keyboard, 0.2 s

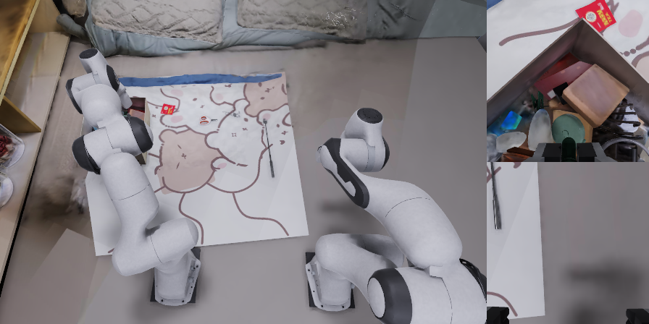R 366 909 484, 2 100 -2, 100 -2 -1, 78. L -562 1021 861, 2 100 2, 78 0 -62, 10. Camera 1219, 1 88 47, 100 -1 0

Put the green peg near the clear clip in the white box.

L> a39 f12 s11 k1 e3 x4
